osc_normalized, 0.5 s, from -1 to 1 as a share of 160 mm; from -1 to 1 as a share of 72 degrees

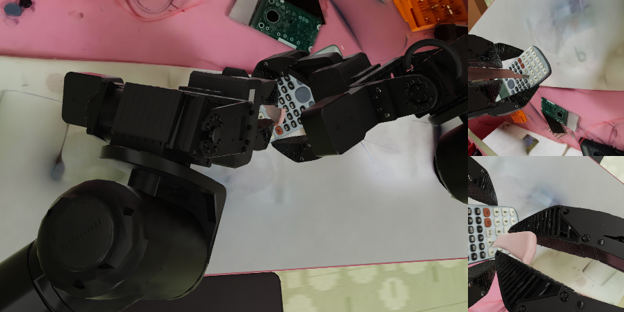R 363 -54 85, 14 38 -91, 86 41 30, 75. L 339 -31 163, 29 -63 -72, 89 -8 44, 16. Camera 150 198 731, 23 -30 -93, -7 -95 29

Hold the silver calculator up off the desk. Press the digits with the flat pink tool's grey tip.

[0.000, 0.001, 0.000, 0.000, 0.000, 0.000, -0.31, -0.163, 0.002, 0.040, 0.001, 0.001, 0.000, 0.96]
